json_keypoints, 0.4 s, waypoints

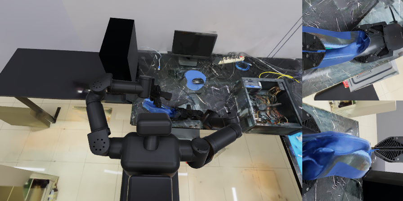R 394 -129 26, 15 93 -35, 99 -16 0, 73. L 398 -45 138, -4 -25 -97, -93 36 -6, 6. Camera -174 -4 1212, 50 2 -87, 6 -100 1
{"right": {"points": [375.7, -239.7, 67.5, 348.1, -121.2, 25.8, 439.6, -136.2, 25.8]}, "left": {"points": [402.3, -14.7, 253.7, 385.4, -40.6, 137.1, 409.7, -49.9, 138.5]}}

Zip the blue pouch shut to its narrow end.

{"right": {"points": [374.1, -240.0, 67.4, 346.8, -121.5, 25.6, 437.9, -136.5, 25.6]}, "left": {"points": [404.4, -68.8, 254.9, 385.2, -94.7, 138.9, 403.9, -101.8, 139.1]}}
